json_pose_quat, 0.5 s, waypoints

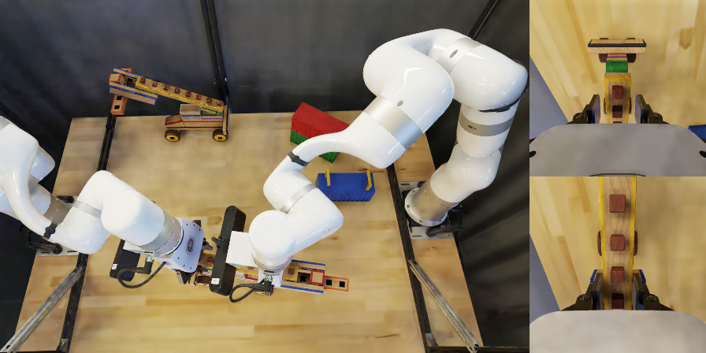R -194 -71 173, 0 0 -100, 98 -19 0, 31. L -164 90 189, -5 -26 -96, 98 -18 0, 43. Camera -350 -63 988, 44 0 -90, -4 -100 -2
{"right": {"position": [-0.194, -0.071, 0.173], "rotation": [0.000, -0.770, -0.638, 0.001], "gripper": 0.031}, "left": {"position": [-0.164, 0.090, 0.189], "rotation": [0.085, 0.762, 0.633, -0.104], "gripper": 0.043}}

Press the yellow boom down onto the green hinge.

{"right": {"gripper": 0.019}, "left": {"position": [-0.164, 0.087, 0.174], "rotation": [0.087, 0.763, 0.633, -0.097], "gripper": 0.020}}
